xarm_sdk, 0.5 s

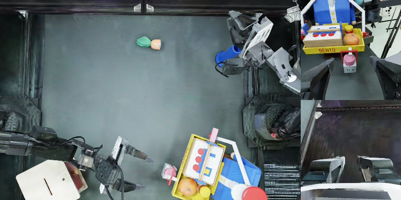R 281 -241 262, 80 53 -26, 21 15 97, 22. L -145 -5 182, -34 -91 -24, -94 35 0, 64. Camera -7 3 835, 11 -4 -99, -1 -100 4
right.set_servo_cartesian([281.1, -241.2, 262.1, 105.1, 0.7, 123.8])
right.set_gripper_position(284)
left.set_servo_cartesian([-144.7, -4.8, 182.4, 179.7, -75.9, -110.3])
left.set_gripper_position(839)

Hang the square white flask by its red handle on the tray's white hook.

right.set_servo_cartesian([281.1, -241.4, 262.0, 105.0, 0.6, 123.7])
right.set_gripper_position(286)
left.set_servo_cartesian([-141.1, -5.9, 182.2, 177.7, -75.9, -107.6])
left.set_gripper_position(848)
